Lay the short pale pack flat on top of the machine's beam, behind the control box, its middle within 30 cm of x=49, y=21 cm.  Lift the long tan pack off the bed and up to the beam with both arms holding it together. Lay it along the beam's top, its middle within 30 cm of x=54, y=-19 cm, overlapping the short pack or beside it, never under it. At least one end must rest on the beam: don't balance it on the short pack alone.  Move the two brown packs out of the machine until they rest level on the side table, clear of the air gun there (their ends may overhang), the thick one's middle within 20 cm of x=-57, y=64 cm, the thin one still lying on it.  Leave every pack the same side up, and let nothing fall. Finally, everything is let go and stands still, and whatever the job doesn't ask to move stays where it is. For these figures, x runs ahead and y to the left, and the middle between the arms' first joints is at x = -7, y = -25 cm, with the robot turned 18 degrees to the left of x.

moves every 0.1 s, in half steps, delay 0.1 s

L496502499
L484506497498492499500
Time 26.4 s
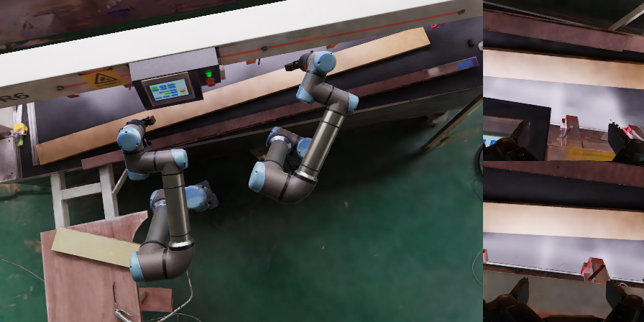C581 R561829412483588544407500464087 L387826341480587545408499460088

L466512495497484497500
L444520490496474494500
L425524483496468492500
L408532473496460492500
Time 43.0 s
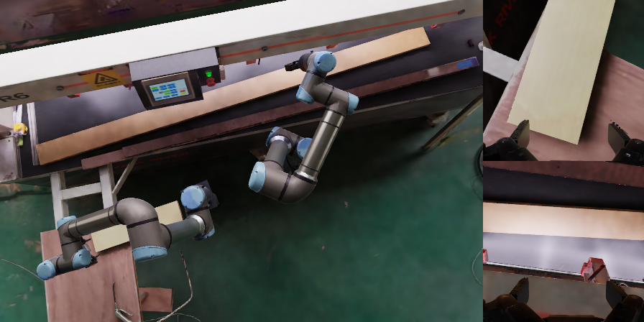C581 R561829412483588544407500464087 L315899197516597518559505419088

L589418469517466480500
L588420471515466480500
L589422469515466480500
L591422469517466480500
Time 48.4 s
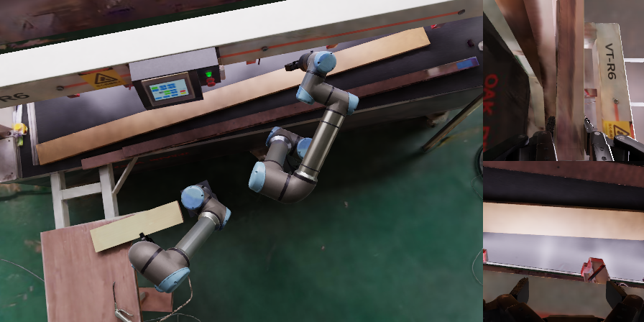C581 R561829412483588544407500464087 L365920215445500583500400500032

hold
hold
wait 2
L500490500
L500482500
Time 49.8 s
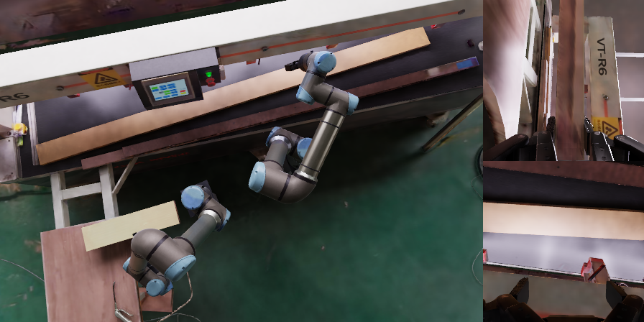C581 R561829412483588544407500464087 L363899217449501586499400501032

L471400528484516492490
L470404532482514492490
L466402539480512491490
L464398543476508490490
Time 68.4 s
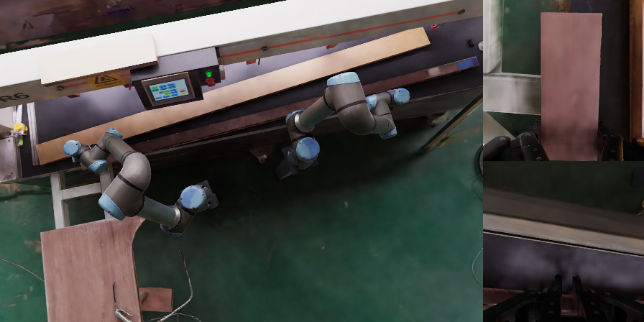C581 R681925403489595529407500464014 L305925314501600499474501597058

L497486503
L497486503
L497486503
L497486503
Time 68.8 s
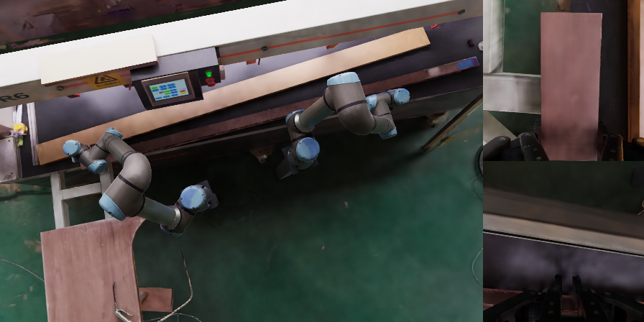C581 R681925403489595529407500464014 L305924314501600499474501597058

L497486503
L497486503
L497486503
L495486503
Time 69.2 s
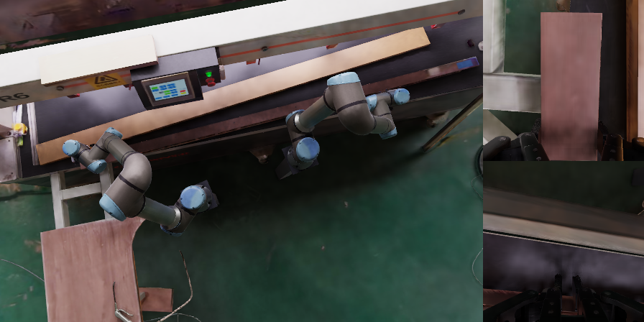C581 R681925403489595529407500464014 L305923314501600499474501597058

L495486503
L495488503
L497490503
L497492503
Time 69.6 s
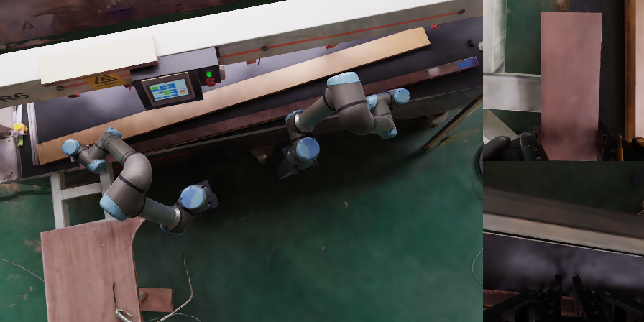C581 R681925403489595529407500464014 L305922315501600499474501597058

L497492503
L497492503
L497492503
L497494501
L497496501
hold
L492498493
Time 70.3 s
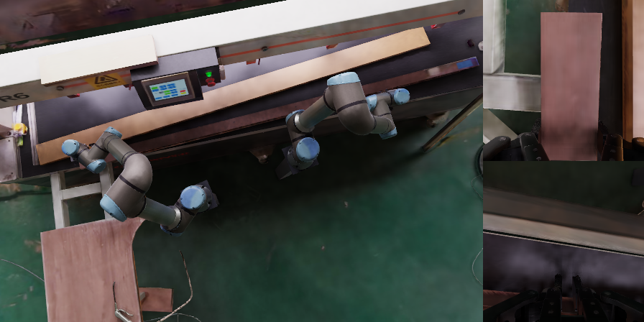C581 R681925403489595529407500464014 L305922315501600500474500597058

L486498487
L478498478
L479502476
L477504473
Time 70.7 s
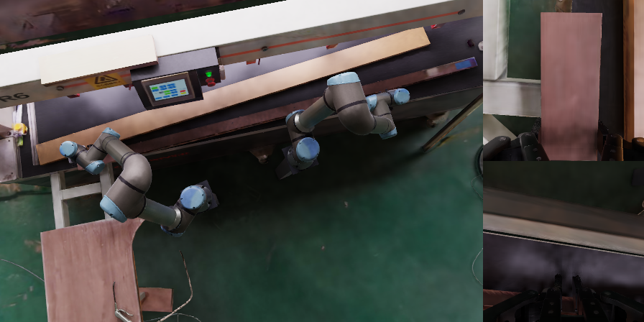C581 R681925403489595529407500464014 L303921313500600500474500597059

L477504473
L482504479
L482504479500498500490
L482504477
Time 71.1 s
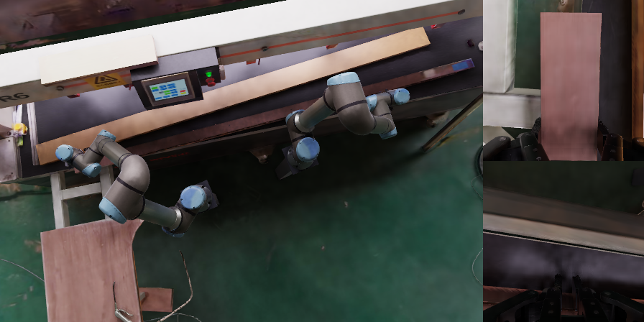C581 R681925403489595529407500464014 L299921309500600500474500597059

L477504473
L477504473
L477504473
L480504472498498499490
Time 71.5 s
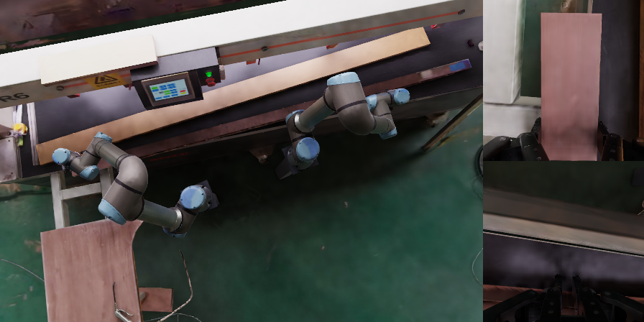C581 R681925403489595529407500464014 L295921304500600501473499596059

L479504474
L484504478
L482504477
L483504475
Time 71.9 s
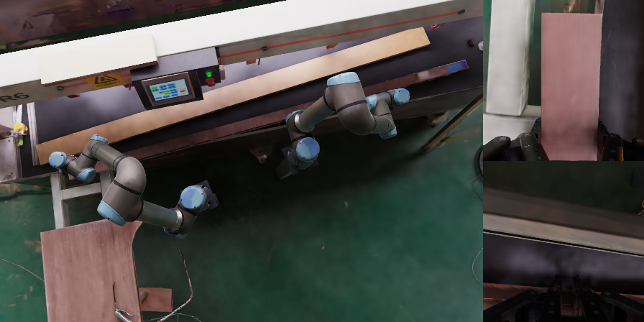C581 R681925403489595529407500464014 L291921300500600500472500596059

L478504471500498500490
L480504472
L480504472
L480504472
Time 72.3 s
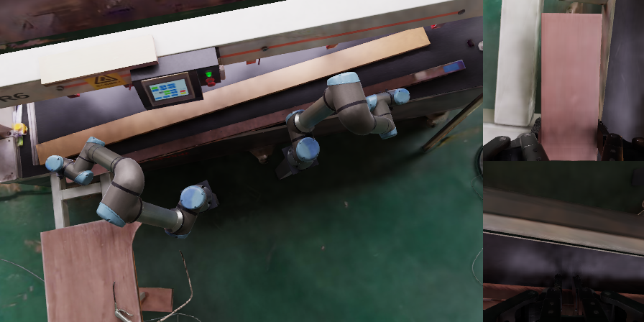C581 R681925403489595529407500464014 L288921297499600500472500596059

L478504471501498498490
L484504478
L484504478
L487504477
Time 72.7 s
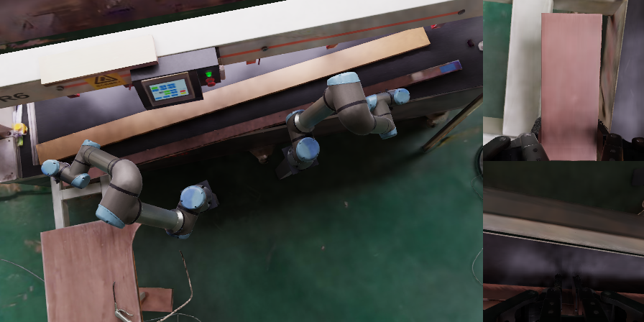C581 R681925403489595529407500464014 L284921292500600500471500596059

L481504470
L482504473498498499490
L480504472
L480504472
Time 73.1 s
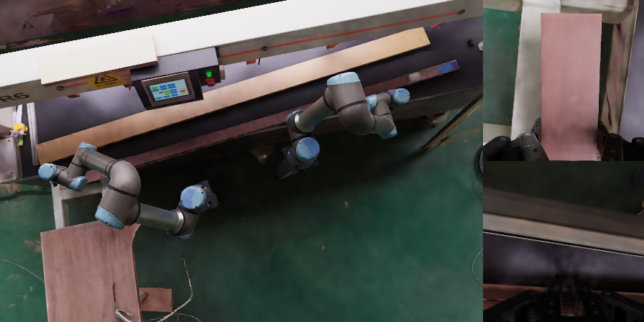C581 R681925403489595529407500464014 L281921287500600500470500595059

L481504468
L487504477
L487504477
L485504476500498500490
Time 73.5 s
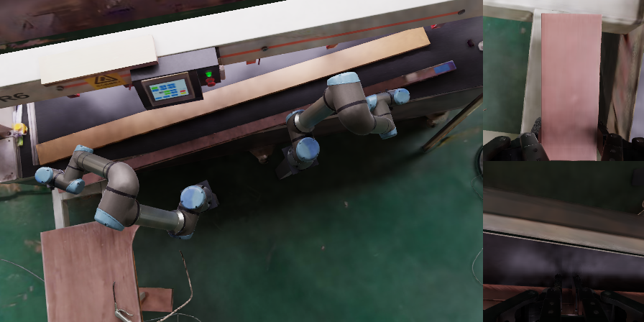C581 R681925403489595529407500464014 L278921283500600500469500595059

L481504470
L482504471
L481504470
L483506469
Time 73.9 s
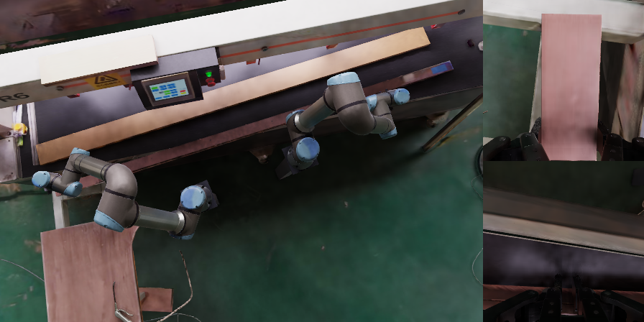C581 R681925403489595529407500464014 L275921278499600500468500595059

L482504471501498498490
L487504477
L486504478
L487506475
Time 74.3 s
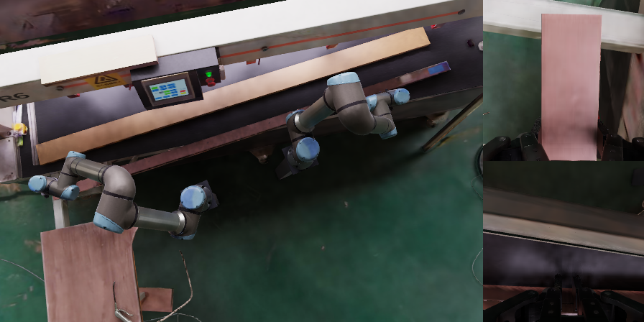C581 R681925403489595529407500464014 L272921274500600500468500595059

L484504471
L485504470498498499490
L482504471
L483504469
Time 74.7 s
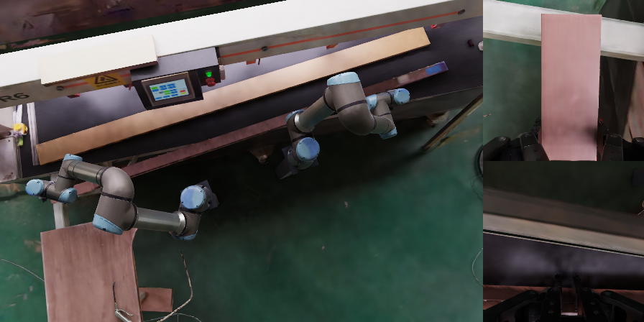C581 R681925403489595529407500464014 L269921269500600500467500594059

L483504469
L489504475
L489504475500498500490
L488504473
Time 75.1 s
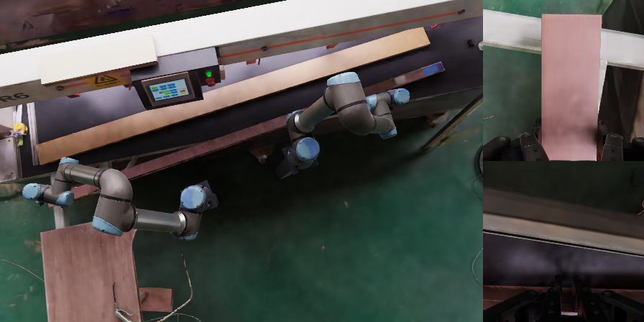C581 R681925403489595529407500464014 L266921264500600500466500594059

L483504469
L483506469
L485506470
L486504468501498498490
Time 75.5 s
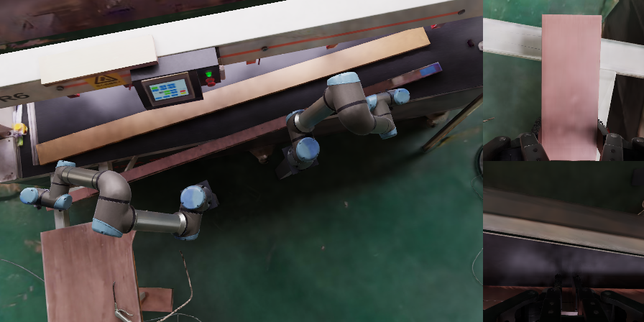C581 R681925403489595529407500464014 L263921259499600500465500594059

L485504470
L489504475
L489506475
L490504473
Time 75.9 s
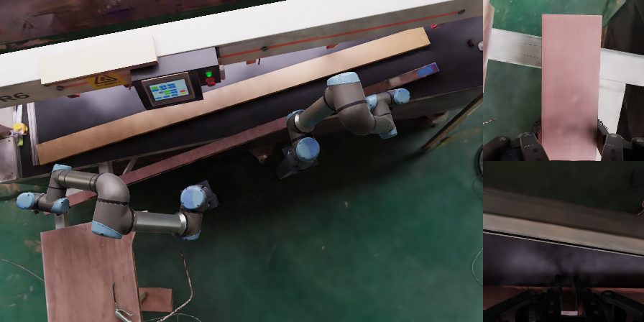C581 R681925403489595529407500464014 L261921254500600500465500593059

L485504470
L487504470500498500490
L486504468
L487506468
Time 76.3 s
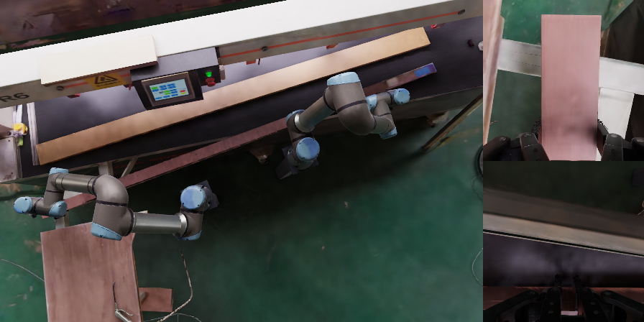C581 R681925403489595529407500464014 L258921250500600500464500593058

L486504468
L489504475
L490504473501498498490
L490506473
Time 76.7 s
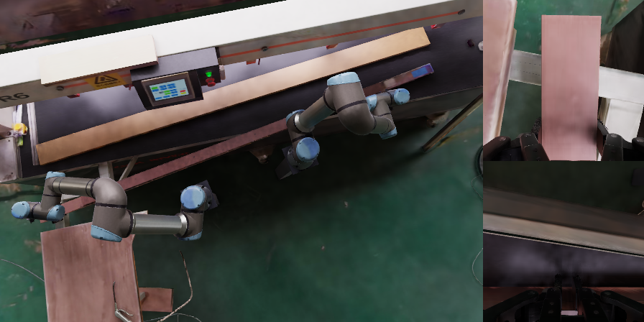C581 R681925403489595529407500464014 L256921245500600500463500593059

L487506468
L487504468
L488504466498498499490
L490504467
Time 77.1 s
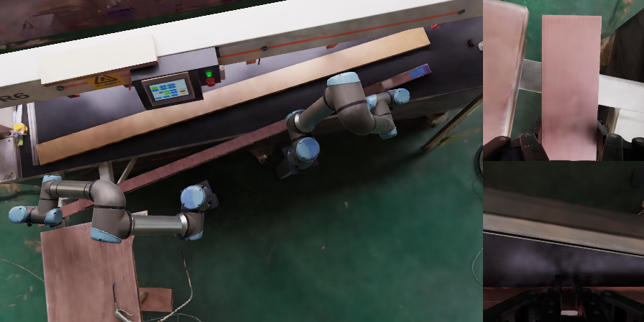C581 R681925403489595529407500464014 L254921240500600501462500593058

L490506467
L490504473
L490504473
L491504471500498500490
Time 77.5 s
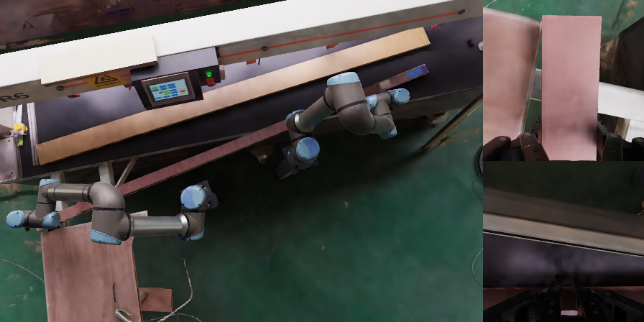C581 R681925403489595529407500464014 L252921234500600500462500592058

L490506467
L490506467
L490504467
L490504467
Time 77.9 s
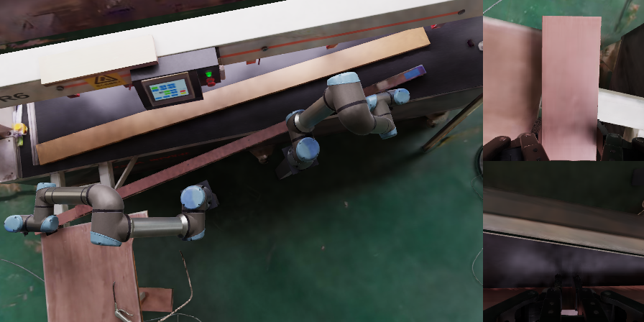C581 R681925403489595529407500464014 L250921230500600500461500592058

L487504468501498498490
L490506473
L493506472
L493506470
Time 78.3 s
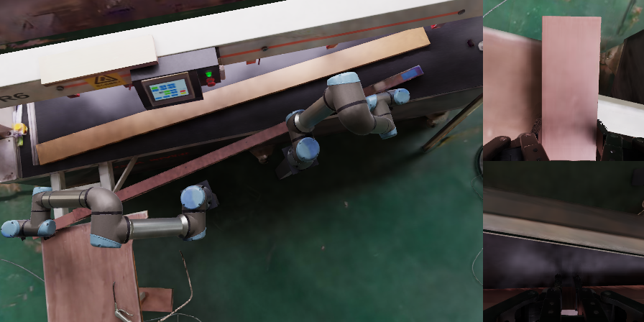C581 R681925403489595529407500464014 L248921224500600500460500592058

L490504467
L490504467500498500490
L492504468
L491504465
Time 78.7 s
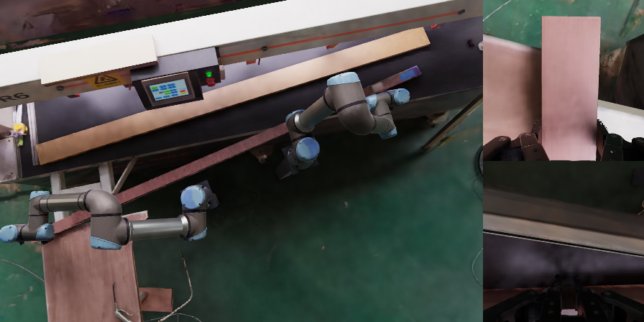C581 R681925403489595529407500464014 L246921219500600500459500591058

L490504467
L493506472
L494506473500498500490
L493508470
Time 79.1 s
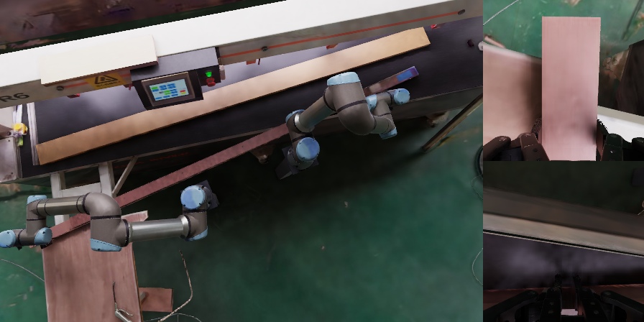C581 R681925403489595529407500464014 L244921213500600500459500591058

L491508465
L491508465
L493508466501498498490
L492508468
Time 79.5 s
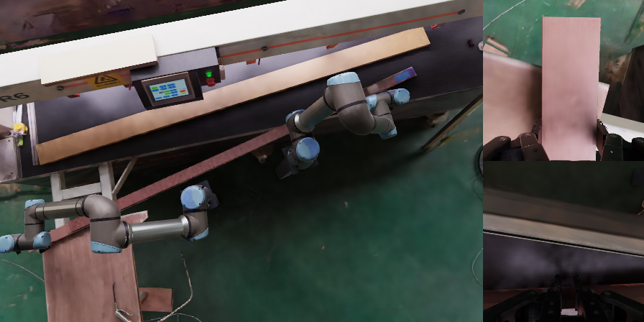C581 R681925403489595529407500464014 L242921208499600500458500591058

L492508468
L493508470
R502488494 L498506480500500500530
R503478491 L501506492500500500530
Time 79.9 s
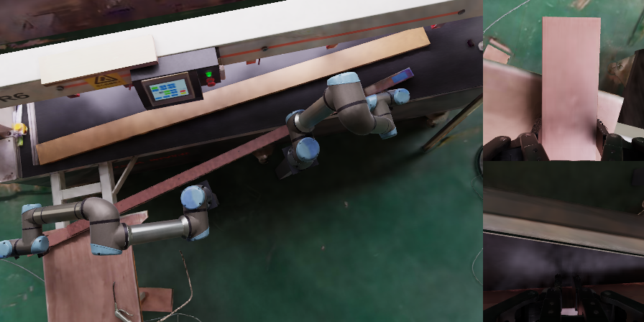C581 R681925403489595529407500464014 L241922202500600500457500590058

R504468487 L503506499500500500530
R509468492 L504504499501500498523
R511466498 L504504499501500498511
R514466503 L503504499
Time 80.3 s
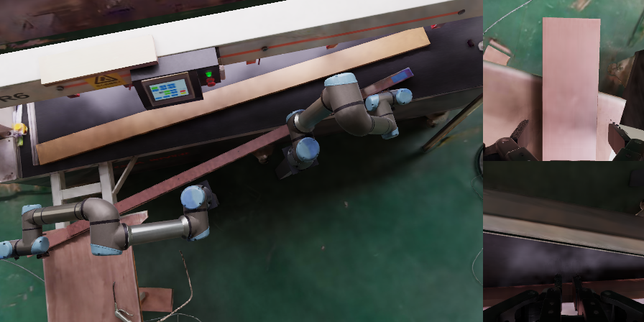C581 R681921402488595529407500464014 L241922202499600500457500590088

R512466502 L503506499
R512466502 L503506499
R512468502 L504508499
R508478501 L504508499
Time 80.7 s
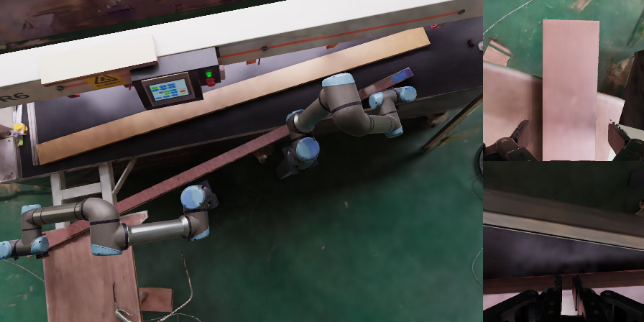C581 R683915402488595529407500464014 L241921202499600500457500590088

R509482503 L504508499
R511482506 L503506499
R512478508 L502504501
R510480508
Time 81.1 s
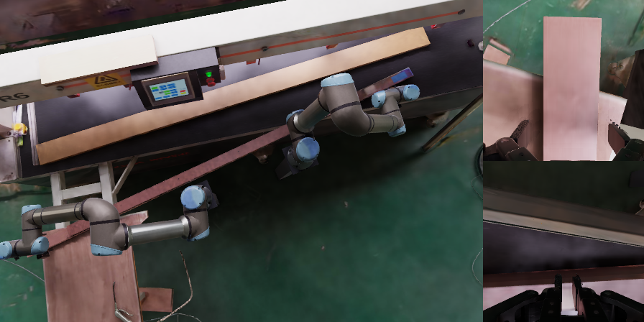C581 R685912403489595529407500464014 L241922202500600500457500590088

R508482507
R510484508
R508486507
R509486505
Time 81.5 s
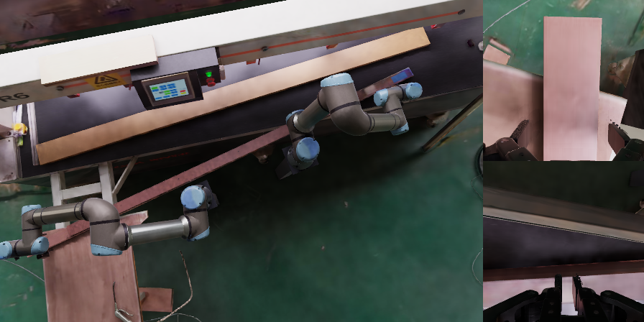C581 R687909404489595529407500464014 L241922202500600500457500590088

R505488504
R505490504
R505490504
R505490504
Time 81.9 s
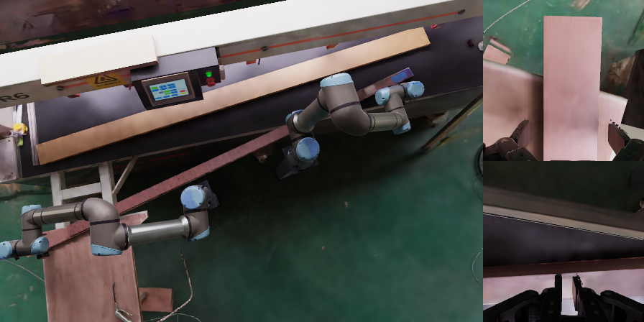C581 R687907405489595529407500464014 L241922202500600500457500590088

R505490504
R503492503
R504492501
R504494501
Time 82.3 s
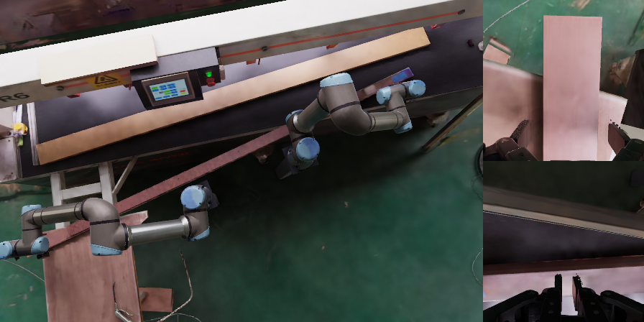C581 R688906406489595529407500464014 L241922202500600500457500590088

R505492504
R503492503
R503494503
R504494501
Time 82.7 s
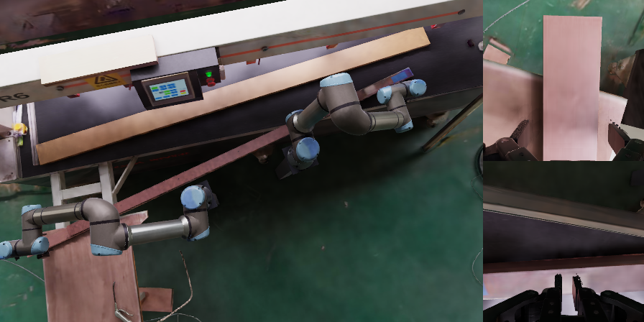C581 R689905406489595529407500464014 L241922202500600500457500590088

R506494502
R504494501
R503494503
R501494503
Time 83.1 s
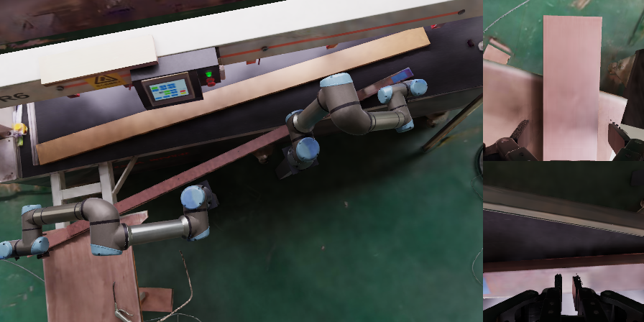C581 R689904406489595529407500464014 L241922202500600500457500590088

R501496503
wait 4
R504498501500502500500
R511498504497506501500
R525496508495512503500
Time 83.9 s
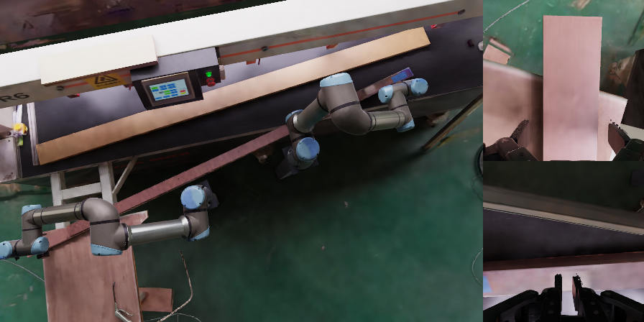C581 R690903407489595529406500465014 L241922202500600500457500590088

R538496513492518504500
R549496517492522506500
R558496522491528508500
R567496527489532509500
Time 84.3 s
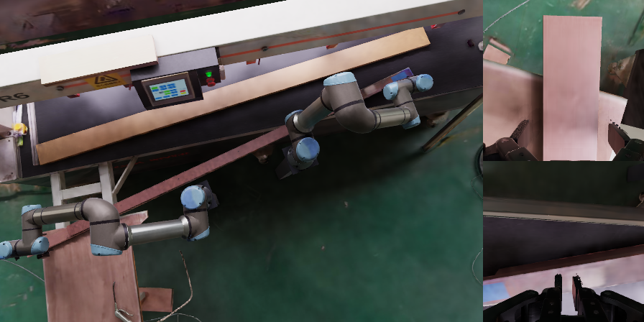C581 R697902409490596526403496476014 L241922202500600500457500590088

R574496531489536509500
R579498535487540508500
R582500538487544508500
R585502541485546508500
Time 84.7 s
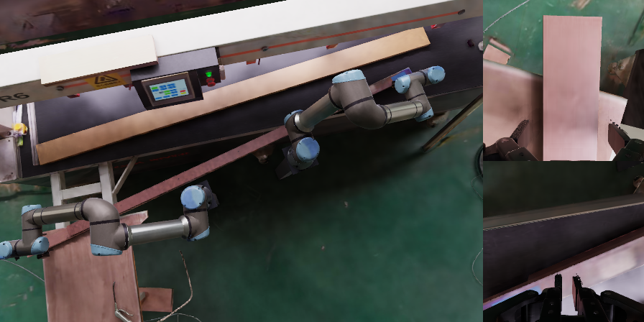C581 R710901415490597522401490499014 L241922202500600500457500590088

R586504544485548506500
R585508548484550505500
R582512551484550503500
R578514552486550504500
